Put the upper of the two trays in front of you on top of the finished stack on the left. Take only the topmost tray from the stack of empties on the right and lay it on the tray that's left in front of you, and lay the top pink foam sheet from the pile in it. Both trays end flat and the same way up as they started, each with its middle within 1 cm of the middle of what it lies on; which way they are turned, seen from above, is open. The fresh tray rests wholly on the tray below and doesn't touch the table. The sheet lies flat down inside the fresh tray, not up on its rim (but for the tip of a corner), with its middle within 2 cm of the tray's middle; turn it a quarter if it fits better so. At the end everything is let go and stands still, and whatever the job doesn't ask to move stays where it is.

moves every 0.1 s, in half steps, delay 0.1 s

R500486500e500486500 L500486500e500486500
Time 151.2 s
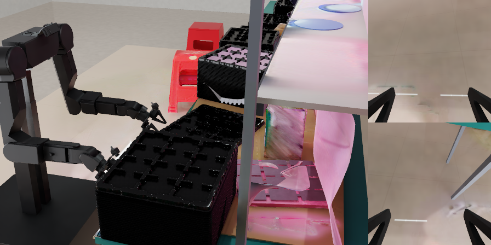C525 R440749639578554469472486405099e325727665 L474754771582556487475515404099e363726808

R499472498e500472500 L498472501e499472502
R499458498e500460500 L498458501e499458502
R499446498e500448500 L500448500e501448502
R500438500e500438500 L500438500e501438502
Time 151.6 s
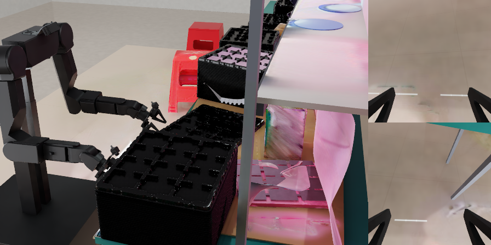C525 R440748639578554469472486405099e325725665 L474752771582556487475515404099e363725808

R500430500e500432500 L499432498e498430501
R501420498e500424500 L499424498e498424501
R503414497e500416500 L499416498e498416499
R504414499e501408502 L502414499e498408499
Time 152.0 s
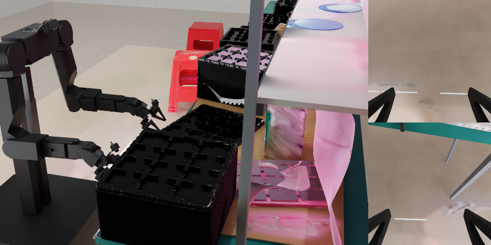C525 R439743639577555468472485405099e325722665 L474747771581557487475514404099e363722808

R502416501e499400504 L502414501e498400499
R503416503e500394506 L502416499e498392499
R502416501e500386508 L501414498e496386495
R504414501e499378513 L503414495e495378491
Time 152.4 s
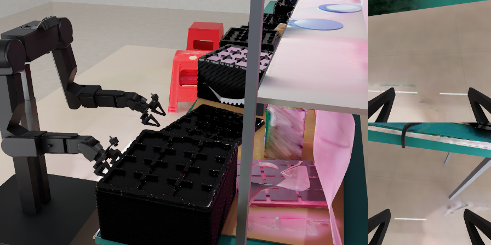C525 R439736639577555468472485405099e325719664 L473741771581557488475514404099e363718809

R504414501e500372515 L503414497e495370489
R507426502e500378516 L503426497e494378487
R507438502e500384516 L505438496e494384485
R507434502e501376518 L503436497e494376485
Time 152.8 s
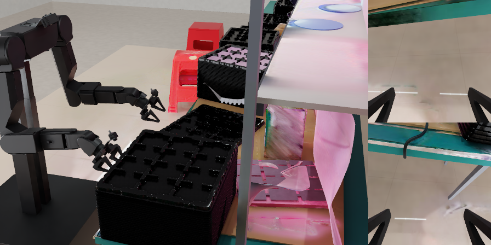C525 R439731639578554468472485405099e324716663 L474735771582556487475514404099e364715810

R504442501e501382518 L501442498e494382485
R504434501e501374518 L503432495e494374485
R504440501e501380518 L503440497e494380485
R506432500e501372518 L505430496e493372483
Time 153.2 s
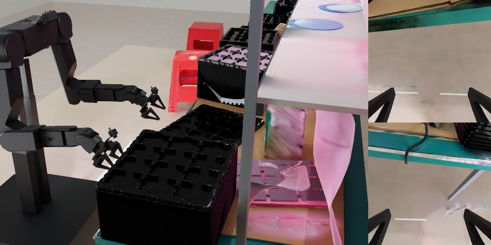C525 R439728639577555468472485405099e324713663 L473733771581557488475514404099e364712810

R504438501e501378518 L503438497e493378483
R506442500e501384518 L506442498e493384483
R506436500e501376518 L504436499e493376483
R504442501e501382518 L504440499e493382483
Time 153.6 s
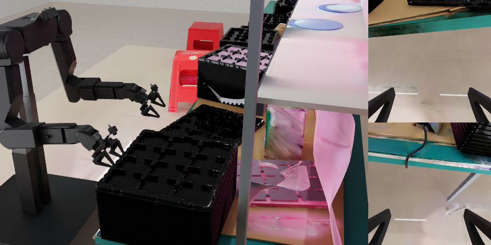C525 R439725639578554468472485405099e324710663 L473729771582556487475514404099e364709810

R504434501e501374518 L504432499e493374483
R504440501e501380518 L504440499e493380483
R504432501e501372518 L504432499e493372483
R504438501e501378518 L504438499e493378483
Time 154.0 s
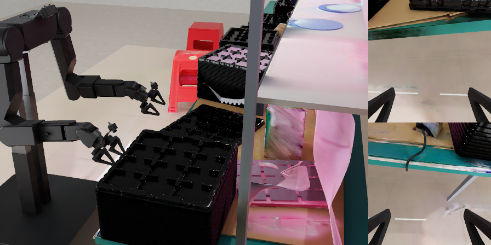C525 R439722639577555468472485405099e324706663 L473727771581557487475514404099e364706810

R506442500e501384518 L504442499e493384483
R506436500e501378520 L504436499e493376483
R504442501e501384520 L504442499e493382483
R504434501e501376520 L504434499e493374483
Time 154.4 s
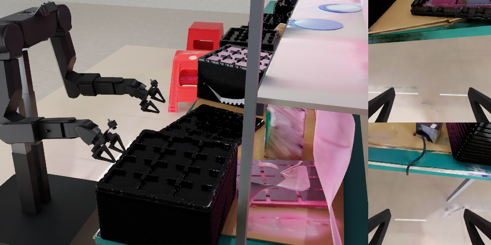C525 R439719639578555468472485405099e324703663 L473723771582556487475514404099e364703810

R504440499e501380518 L504440499e493380483
R506432500e501374518 L504432499e493372483
R504438501e501380520 L504438499e493378483
R506444500e501386520 L504444499e493384483
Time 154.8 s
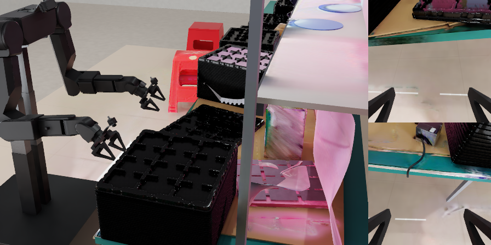C525 R438716639577555468472485405099e324700663 L473720771581557487475514404099e364700810

R506436500e501376518 L504436499e493376483
R504442501e501382518 L504442499e493382483
R504434501e501376520 L504432499e493374483
R504442501e501382520 L504440499e493380483
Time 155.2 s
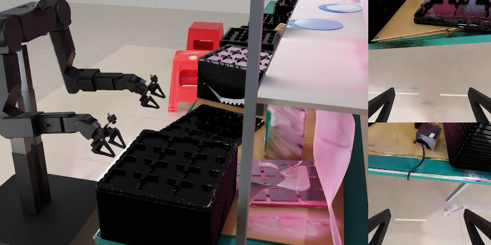C525 R439713639577555468472485405099e324697663 L473717771581557487475514404099e364697810

R506432500e501374520 L504430499e493372483
R504438499e501378518 L504438499e493378483
R506444500e501386520 L506442498e493384483
R506436500e501378520 L504436499e493376483
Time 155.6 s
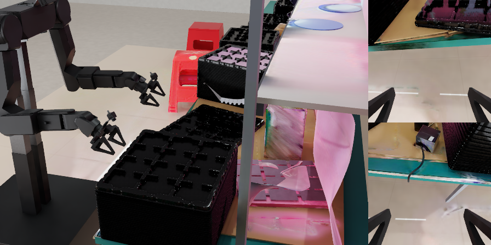C525 R439710639578554468472485405099e324694663 L473714771582556487475514404099e364694810

R504442501e501384518 L504442499e493382483
R504434499e501376520 L504434499e493374483
R504440501e501380518 L504440499e493380483
R506438500e501378520 L504436499e493378483
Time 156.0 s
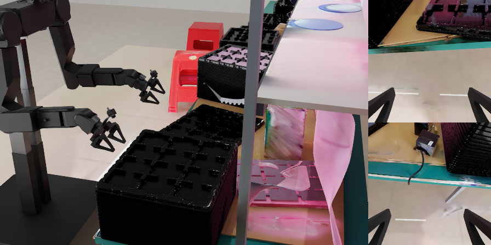C525 R439707639577555468472485405099e324691663 L473711771581557487475514404099e364691810

R504444501e501386520 L504444499e493384483
R504450501e501390518 L504450499e493390483
R504456499e501396518 L504456499e493396483
R502464499e501402518 L502462499e494402485
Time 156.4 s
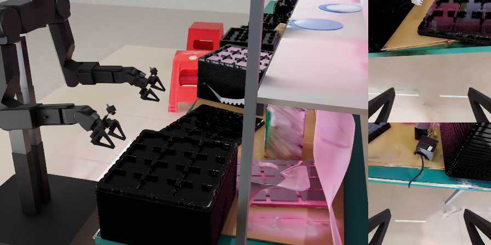C525 R439704639578553468472485405099e324688663 L474708771582555487475514404099e364688810

R500468500e501408518 L501464502e494408487
R501470502e501414518 L500464500e494414487
R501468502e503420518 L500464500e494420487
R500470500e502426516 L498466501e494426487
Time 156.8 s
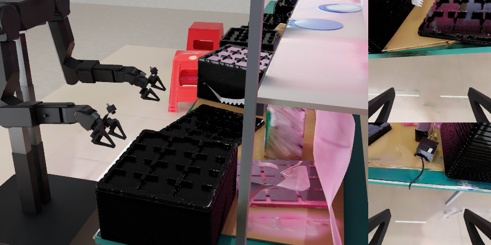C525 R440704639579553469472485405099e325686663 L474708771582555487475515404099e364685810

R499468498e502432514 L498466499e495432489
R499468498e501436512 L498466501e495436491
R500468500e501442510 L498468499e496442493
R500468500e502448508 L498468499e496448493
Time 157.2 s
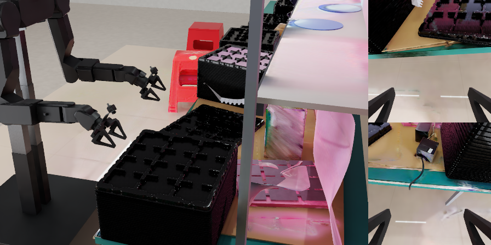C525 R440703639579553469472485405099e325683664 L474708771582555487475515404099e363683809

R498468501e502454508 L498468501e496454495
R500468500e502460506 L498466501e497458497
R500470500e502464506 L498468501e498464499
R499476498e501470504 L498474499e498470499
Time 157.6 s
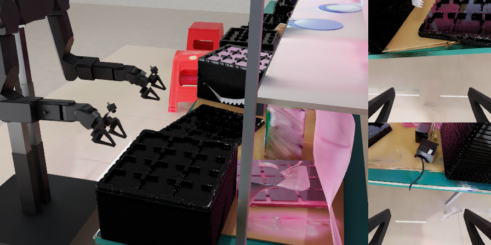C525 R440702639579553469472485405099e325680665 L474706771582555487475515404099e363680809

R500482500e502476506 L498480499e498476499
R499486498 L498486499e498482499
R499492498 L498492499
L499496498
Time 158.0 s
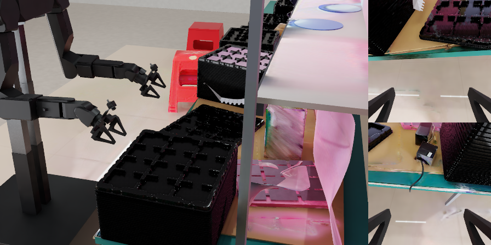C525 R440699639579553469472485405099e325678665 L474704771582556487475515404099e363678809

hold
hold
hold
hold
hold
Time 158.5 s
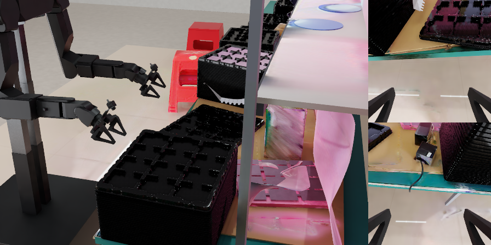C525 R440699639578553468472486405099e324677663 L474704772582556487475515404099e363677811

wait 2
R484488473506498509500 L482496496502516508500
R471474446511496518500 L465494495504532515500
R457444402509496518490 L456482512508542514493
R453426382510496520490 L447484519511548518493
R458420377510496520488 L439488511512552522491
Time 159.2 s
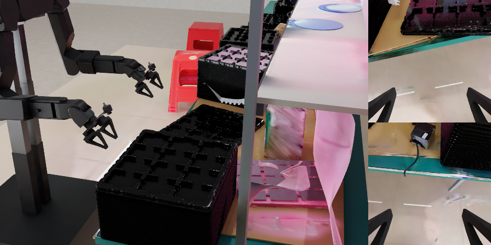C525 R429698627566572480478494403089e322673653 L466704769566567466446511416092e365673821

R462420384512496520493 L441486506512554522495
R455430382510500522490 L444486507512554520492
R451440381508502523494 L446486508512552520495
R449446383506506521493 L455486508512552515492
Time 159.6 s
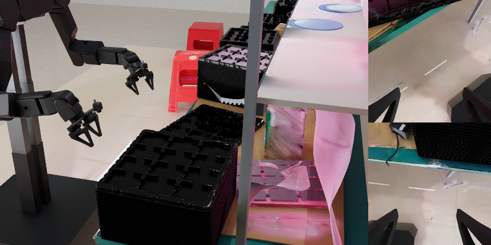C525 R420685607554584490482500402076e321663636 L451702769535579450416503445082e370664835

R449446383505508519500 L458488507515554510495
R451444387507508517493e485416415 L458498512518554505492
R448444384505510517495e480402412 L457502510517554502495
R440446379500510523493 L456502508517554502493
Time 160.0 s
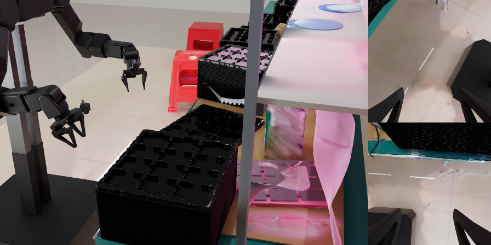C525 R409675585542591492477502403067e320649622 L440701769511585449401503484071e379656842

R447450390506510521495 L458500505516554500500
R454456401507508519493e500400440 L458498507516556498493
R452456399505510519500e500390440 L459500509518556497495
R446464409501508520500 L461500509518552497493
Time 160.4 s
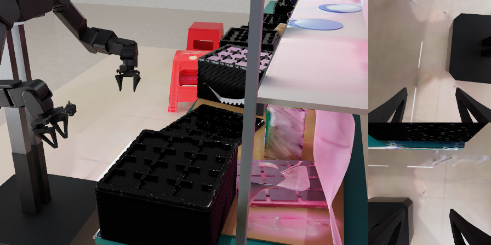C525 R400666566528596494472502404058e319634610 L429702768491590458404503527063e387650843

R466472437505508511500 L462498506516552498500
R484494473504504507500 L471496506512540499500e547460504
R495500491e491456484 L483494505510528497500e543456507
R497496497e488460487 L493492512507518496500
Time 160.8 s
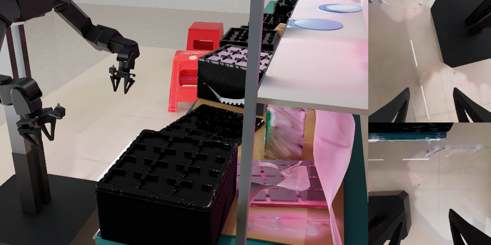C525 R397664560526597497470506405058e320624605 L422703769481593470415499553058e394647842

R484490488495500505500 L499494504501506498500
R498486492 L501494502
R501490496 L501494502
R499490496 L501494502
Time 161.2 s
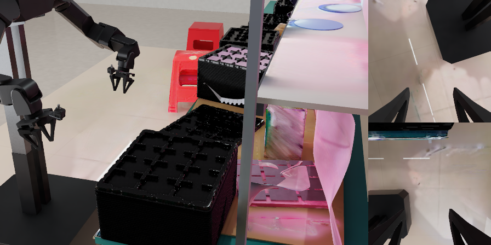C525 R395664559523597496470503405058e319621604 L422703769481594471417500555058e396644843

R499490496 L501494502
R499490496 L501494502
R499492496 L501496502
R499490496 L501498504
R499490496 L501498504
R499490496 L501498504
R499492496 L501498504
R499490496 L501498504
R499492496 L501498504 B505499501
R499490496 L501498504 B510498501
R499490496 B515497500
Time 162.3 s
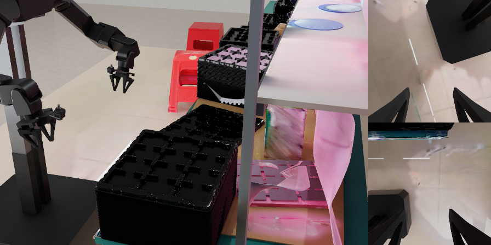C525 R396664559523597496470503405058e319621604 L422703769481594471417500555058e397644842

R499492496 B518496500
R501490496 B520496500
R499490496 B520495500
R501490496 B520495500
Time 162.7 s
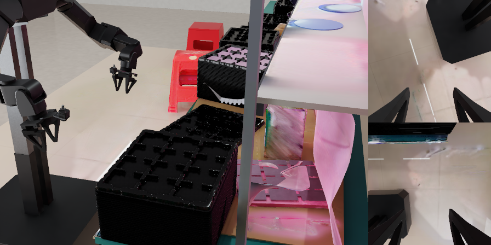C525 R400664557523597496470503405058e323621602 L427703767481594471417500555058e401644841

R499490496 B520495500
R499490496 B520495500
R499490496 B520495500
R499490496 B520495500
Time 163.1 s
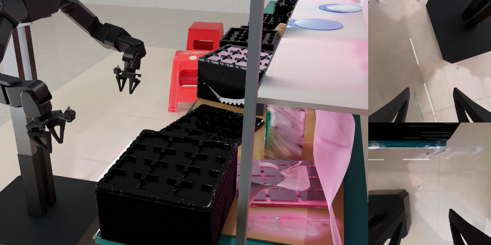C525 R405664554523597496470503405058e328621600 L431703765481594471417500555058e405644839

R499490496 B520495500
R499490496 B520495500
R499492496 B520495500
R499492496 B520495500
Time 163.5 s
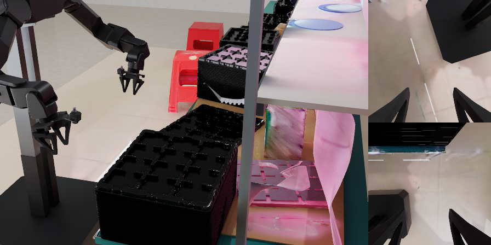C525 R409664552523597496470503405058e332621598 L436703763481594471417500555058e410644836

R499494498 B520495500
R501494498 B520495500
R499494498 B520495500
R501494498 B520495500
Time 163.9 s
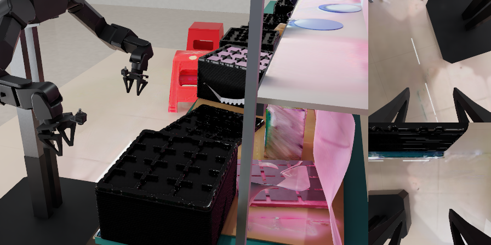C525 R413664550523597496470503405058e337621596 L440703761481594471417500555058e414644834

R501494498 B520495500
R501494498 B520495500
R501494498 B520495500
R501494498 B519495500
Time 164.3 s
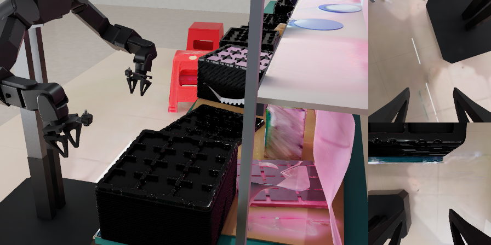C525 R418663547523597496470503405058e341621593 L445703758481594471417500555058e419644832

R499496498 B519495500
B519495501
B520495500
B520495500
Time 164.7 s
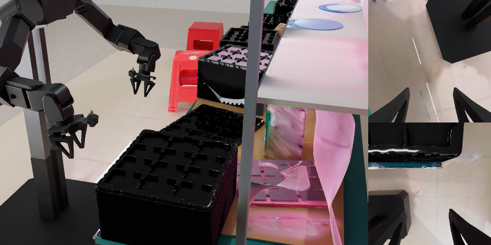C525 R423663545524597495470503405058e346620591 L449703756481594471417500555058e423644830

B520495500
B520495500
B520495500
B520495500
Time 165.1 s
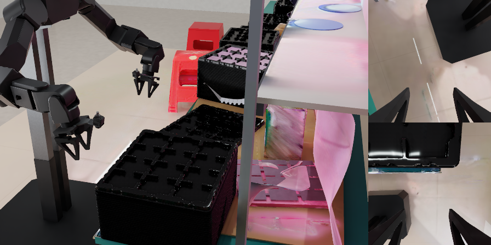C525 R427663543524597495470503405058e350620589 L454703754481594471417500555058e428644828

B520495500
B520495500
B520495500
B520495500
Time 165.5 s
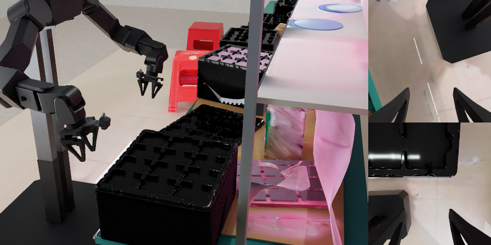C525 R432663540524597495470503405058e355620587 L459703752481594471417500555058e432644825

B520495500
B520495500
B520495500
B520495500
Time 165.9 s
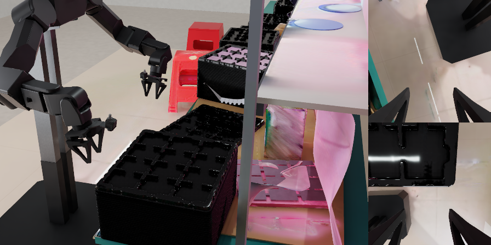C525 R436663538524597495470503405058e359620584 L463703749481594471417500555058e437644823

B520495500
B520495500
B520495500
B520495500
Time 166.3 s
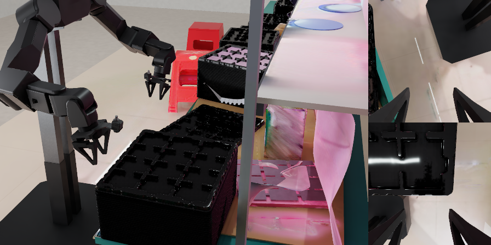C525 R441663536524597495470503405058e364620582 L468703747481594471417500555058e442644821

B520495500
B520496500
B520496500
B520495500
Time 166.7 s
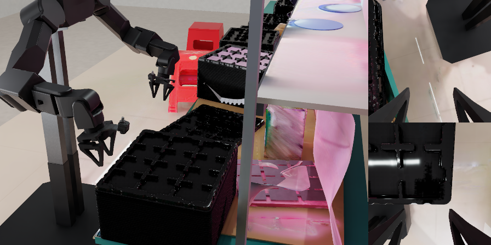C525 R445663534524597495470503405058e369620580 L472703745481594471417500555058e446644819

B519495500
B519495500
B519495500
B520495500
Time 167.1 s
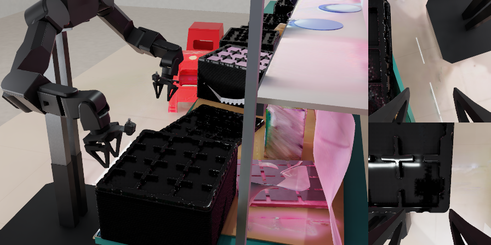C525 R450663532524597495470503405058e373620578 L477703743481594471417500555058e451644816

B520495500
B520495500
B520495500
B520495500
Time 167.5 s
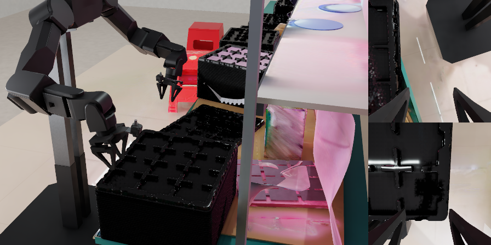C525 R454663529524597495470503405058e378620576 L481703741481594471417500555058e455644814

B520495500
B520495500
B520495500
B520495500
